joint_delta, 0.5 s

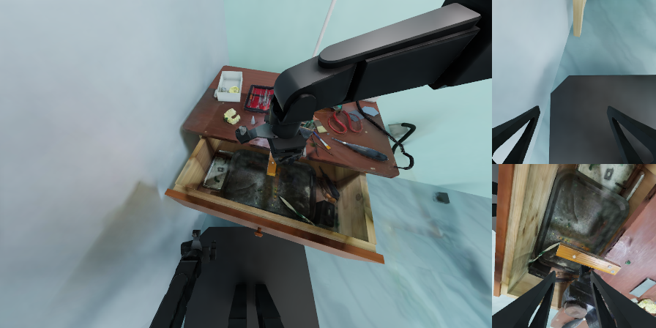R joints -96 26 111 -115 -85 11 72, 431 -62 70, -2 -1 -100, 99 16 -2, 50. L joints -34 -4 -1 80 3 0 -15, 221 224 -363, 50 0 -86, -1 -100 -1, 99. Torso joints 140. Base. Camera 219 24 382, 50 0 -87, -1 -100 0

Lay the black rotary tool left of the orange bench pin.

R375581500470393517522501 B500500500
